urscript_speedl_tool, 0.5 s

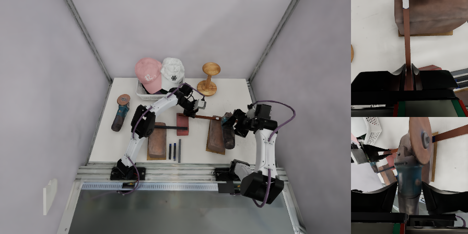R 289 774 390, -36 77 53, 76 57 -31, 71. L 114 877 532, 70 69 -16, -22 -1 -98, 14. Camera 964, -1 86 51, 100 1 0

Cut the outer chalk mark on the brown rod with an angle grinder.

speedl(in_tool([0.000, 0.000, -0.001, -0.01, 0.01, 0.00]), a=5) # right
rq_move(164) # right
speedl(in_tool([0.001, 0.000, -0.001, 0.00, 0.00, 0.00]), a=5) # left
rq_move(255) # left
